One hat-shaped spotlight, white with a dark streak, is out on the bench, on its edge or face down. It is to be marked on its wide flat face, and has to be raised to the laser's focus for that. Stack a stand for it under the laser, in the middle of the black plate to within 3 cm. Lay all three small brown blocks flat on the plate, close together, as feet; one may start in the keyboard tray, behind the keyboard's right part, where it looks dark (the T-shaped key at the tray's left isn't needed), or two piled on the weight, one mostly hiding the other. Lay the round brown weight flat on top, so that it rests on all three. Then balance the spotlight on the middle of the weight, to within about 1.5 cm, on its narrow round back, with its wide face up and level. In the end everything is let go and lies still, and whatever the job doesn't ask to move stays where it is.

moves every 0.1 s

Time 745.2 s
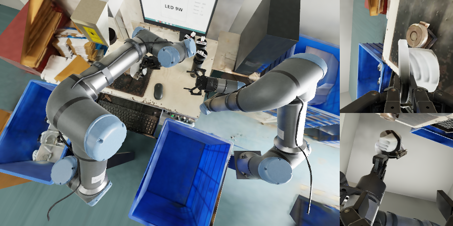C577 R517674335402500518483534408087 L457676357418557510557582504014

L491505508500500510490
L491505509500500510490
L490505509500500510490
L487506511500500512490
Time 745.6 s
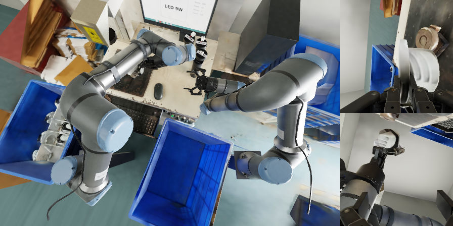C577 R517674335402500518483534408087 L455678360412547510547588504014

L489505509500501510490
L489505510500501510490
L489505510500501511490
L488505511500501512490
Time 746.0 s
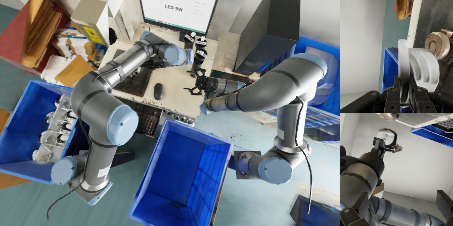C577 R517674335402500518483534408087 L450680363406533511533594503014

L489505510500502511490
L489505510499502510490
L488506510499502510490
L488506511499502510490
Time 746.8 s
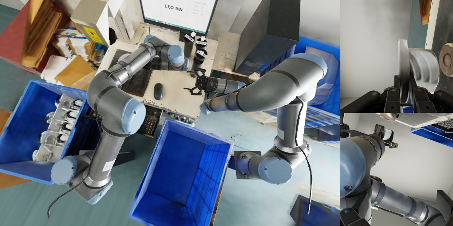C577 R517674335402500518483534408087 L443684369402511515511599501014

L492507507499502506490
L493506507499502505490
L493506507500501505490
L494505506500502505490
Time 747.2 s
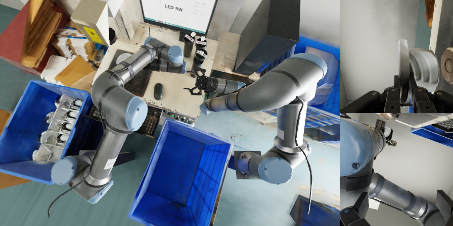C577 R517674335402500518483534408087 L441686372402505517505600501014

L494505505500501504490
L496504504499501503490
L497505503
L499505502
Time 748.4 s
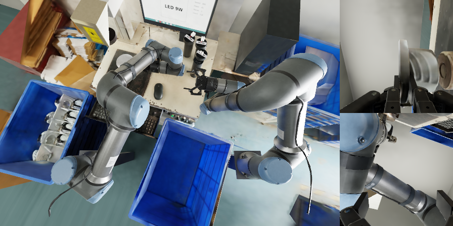C577 R517674335402500518483534408087 L439691373402501518501600500014

L499503501
L499503501
L499503501
L499503501
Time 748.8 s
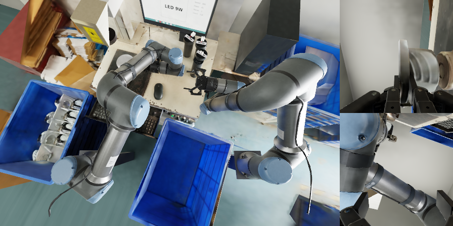C577 R517674335402500518483534408087 L439692373402501518501600500014

L499503501500501501490
L499504501
L499504501
L499503501
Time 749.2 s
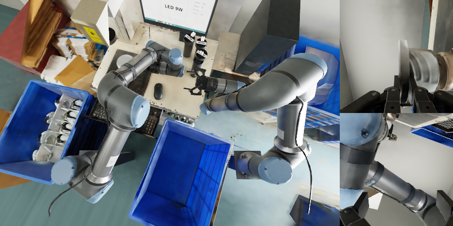C577 R517674335402500518483534408087 L439693373402500519500600501014

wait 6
L500501499
L500502499
L501503499
L501503499
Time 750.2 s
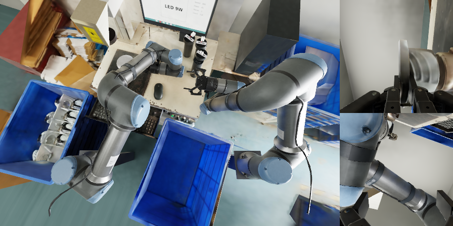C577 R517674335402500518483534408087 L439694373402500519500600500014

L501503499
L501502499
L501502499
L501503498
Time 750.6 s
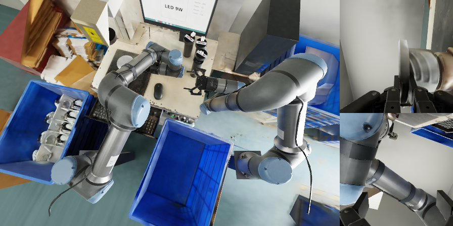C577 R517674335402500518483534408087 L439694373402500519500600500014

L501503499
L500502499
hold
hold
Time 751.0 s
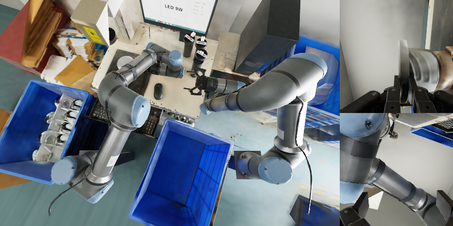C577 R517674335402500518483534408087 L439695373402500519500600500014

hold
hold
L501499500500500500526
L500499500500500500526
L500499500500500500526
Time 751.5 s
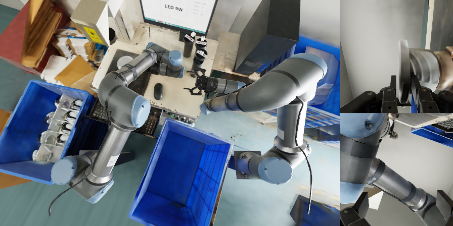C577 R517674335402500518483534408087 L439695373402500519500600500022

L500500500500500500516
L501499500500500500505
hold
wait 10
R503500495 L503500499500500500508
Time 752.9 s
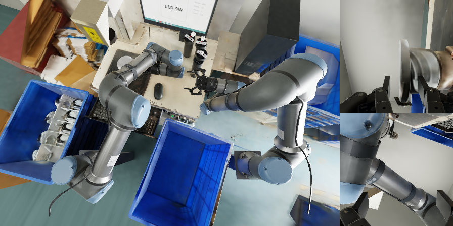C577 R517674334402500518483534408087 L439695373402500519500600500039

R506500490 L506499499500500500508
R507500487 L508499499500500500508
R506500488 L507499499
R505500489 L507500499
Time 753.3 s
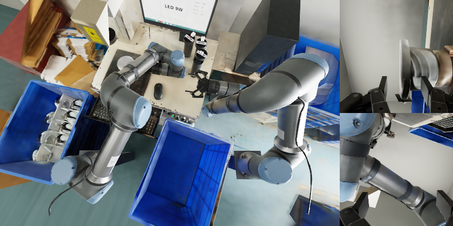C577 R520674330402500518483534407087 L442695372402500519500600500048

R505499490 L507499498500500500514
R504499492 L508499498500500500514
R504500493 L508499498500500500514
R503500494 L508499499
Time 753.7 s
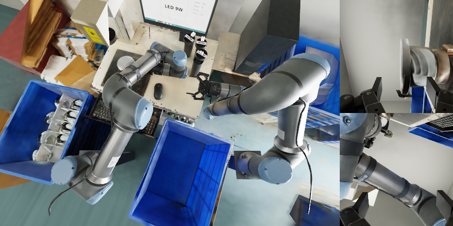C577 R521674327402500518483534407087 L445694372402500519500600500062

R503500494 L507499499
R503499494 L506499499
R503500495 L505500499
R502500495 L505500499
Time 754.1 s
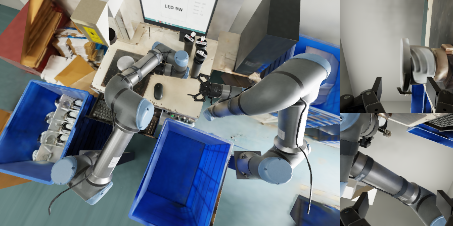C577 R522674325402500518483534408087 L447694371402500519500600500062

R502500496 L505500499
R502500496 L504499499
R502499498 L503499500500500500508
R501500499 L503500500500500500508
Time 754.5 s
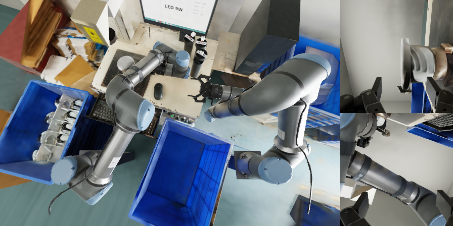C577 R523674324402500518483534407087 L448694371402500519500600500066

L503500500500500500508
L503500499
L503500499
L503500499
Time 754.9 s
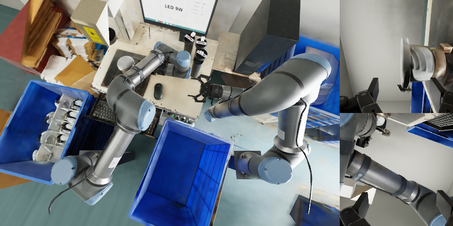C577 R523674324402499518483534408087 L449694371402500519500600500070

L503500500
L502499500
L502500500
L502500499
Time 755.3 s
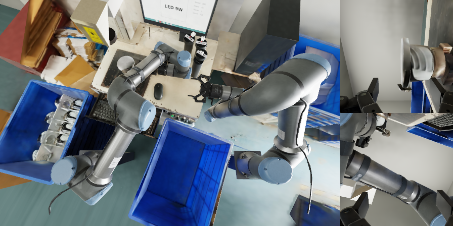C577 R523674324402500518483534408087 L450694371402500519500600500070

L503500499
L503499499
L502499500
hold
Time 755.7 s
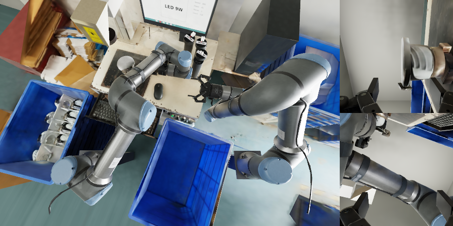C577 R523674324402500518483534408087 L451693370402500519500600500070

hold
hold
hold
hold
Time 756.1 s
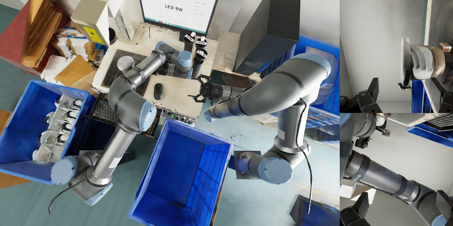C577 R523674324402500518483534408087 L451693370402500519500600500070

hold
hold
hold
hold
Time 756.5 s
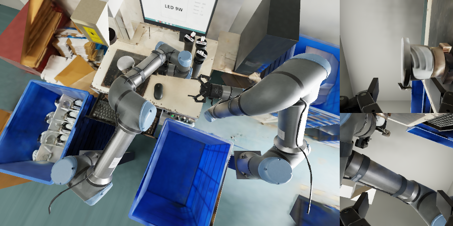C577 R523674324402500518483534408087 L451693370402500519500600500070

hold
hold
hold
hold
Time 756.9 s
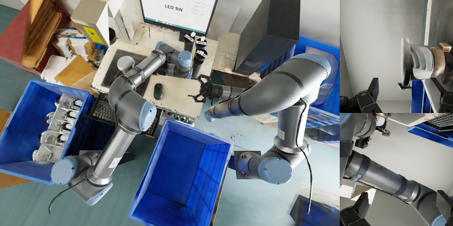C577 R523674324402500518483534408087 L451694370402500519500600500070

done
